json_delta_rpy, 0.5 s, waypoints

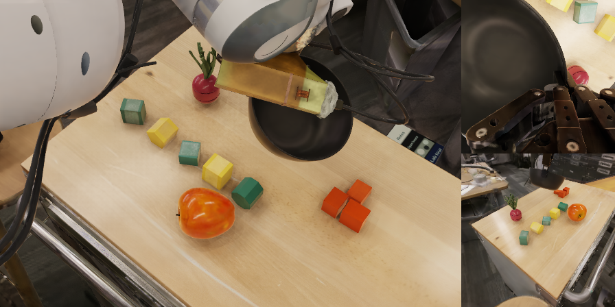R 638 7 171, 8 26 -96, -47 86 20, 4. Camera 193 -304 793, 44 35 -83, 62 -78 0

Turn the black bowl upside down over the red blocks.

{"arm": {"position": {"x": 15.6, "y": -85.7, "z": 46.4}, "rotation": {"roll": 36.2, "pitch": 8.1, "yaw": -7.6}, "grip": 0.00}}
